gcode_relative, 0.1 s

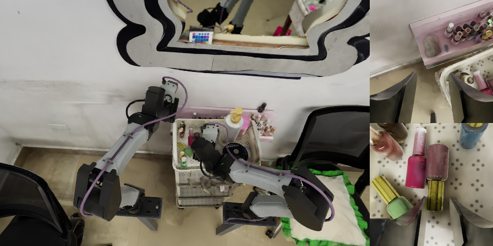R 241 -16 186, 80 21 -56, 16 -98 -13, 30. L 358 121 287, 78 -28 -55, -34 -94 0, 43. Camera -158 41 1016, 53 1 -85, 6 -100 2

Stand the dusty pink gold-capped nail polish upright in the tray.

T1 G91 G1 X0.0 Y0.0 Z0.0 A0.0 B0.0 C0.0 S7.6
T2 G91 G1 X0.0 Y0.0 Z0.0 A0.0 B0.0 C0.0 S43.3
